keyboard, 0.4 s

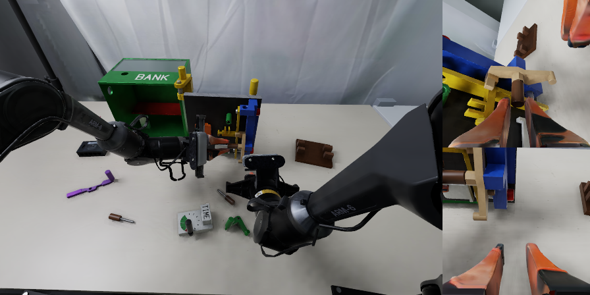R 96 423 324, 4 51 86, 100 0 -4, 24. L 9 383 398, 90 27 34, -4 83 -55, 13. Camera 481, 0 70 72, 100 0 0

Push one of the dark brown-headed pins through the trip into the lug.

R> x1 L> s1 x13
